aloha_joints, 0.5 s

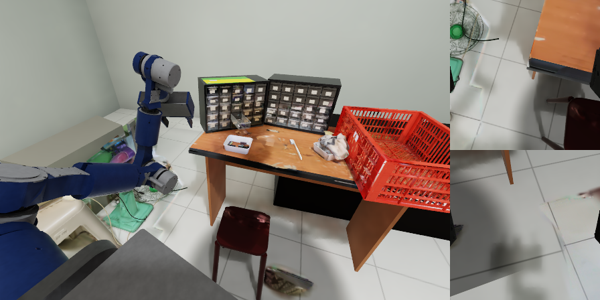R joints -103 79 102 -102 23 44 -12, 567 -391 -266, 74 0 -68, -1 -100 -1, 86. L joints -142 -79 97 -114 6 132 -24, 566 543 164, 53 30 -79, 49 -87 0, 86. Torso joints 323. Base. Head 33 34. Camera 101 28 487, 70 46 -55, 55 -84 0
[-2.484, -1.375, 1.699, -1.993, 0.101, 2.312, -0.417, 1.00, -1.798, 1.379, 1.779, -1.780, 0.399, 0.776, -0.212, 1.00, 0.323, 0.000, 0.000, 0.000, 0.571, 0.592]

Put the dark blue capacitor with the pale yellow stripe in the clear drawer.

[-2.484, -1.375, 1.699, -1.993, 0.101, 2.312, -0.417, 1.00, -1.798, 1.379, 1.779, -1.780, 0.399, 0.776, -0.212, 1.00, 0.323, 0.024, 0.002, -0.032, 0.570, 0.592]
